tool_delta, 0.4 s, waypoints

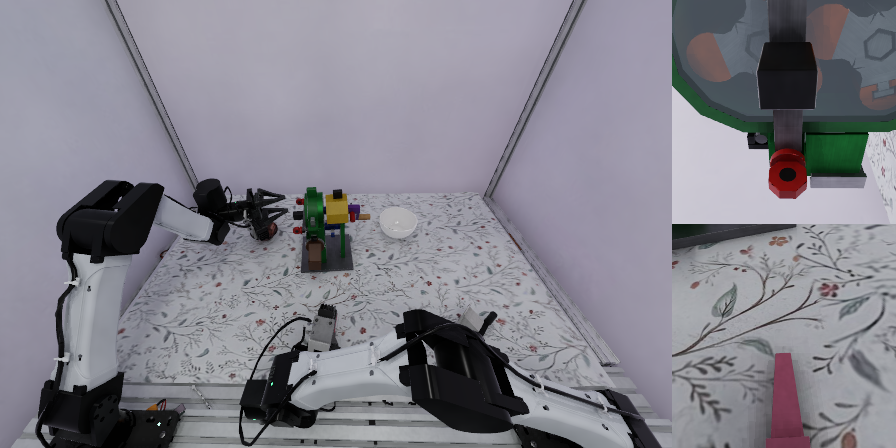R -27 585 259, 22 48 85, 97 0 -25, 17. L -162 436 573, 97 -1 23, 1 100 0, 45. Camera 598, -1 67 74, 100 2 0

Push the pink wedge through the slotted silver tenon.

R501498499500500501483 L500500500500500500501
